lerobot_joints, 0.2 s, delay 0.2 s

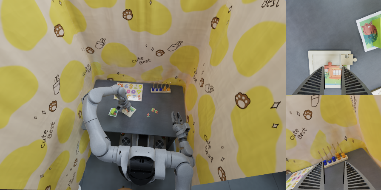R joints -141 -3 23 -153 44 -24 7, 426 -262 212, 97 16 -17, 7 -91 -41, 47. L joints -30 30 144 -90 49 -43 -11, 518 184 35, 10 -7 -99, 50 87 -1, 40. Camera -159 3 1384, 54 2 -84, 8 -100 2
{"right_j1.pos": -141.0, "right_j2.pos": -3.0, "right_j3.pos": 22.8, "right_j4.pos": -153.4, "right_j5.pos": 43.8, "right_j6.pos": -23.7, "right_j7.pos": 7.5, "right_grip.pos": 39, "left_j1.pos": -29.9, "left_j2.pos": 30.0, "left_j3.pos": 144.1, "left_j4.pos": -90.0, "left_j5.pos": 49.1, "left_j6.pos": -43.4, "left_j7.pos": -10.6, "left_grip.pos": 33}

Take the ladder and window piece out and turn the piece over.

{"right_j1.pos": -141.0, "right_j2.pos": -3.0, "right_j3.pos": 22.8, "right_j4.pos": -153.4, "right_j5.pos": 43.8, "right_j6.pos": -23.7, "right_j7.pos": 7.5, "right_grip.pos": 39, "left_j1.pos": -35.8, "left_j2.pos": 52.9, "left_j3.pos": 152.4, "left_j4.pos": -111.5, "left_j5.pos": 66.7, "left_j6.pos": -23.4, "left_j7.pos": -13.1, "left_grip.pos": 34}
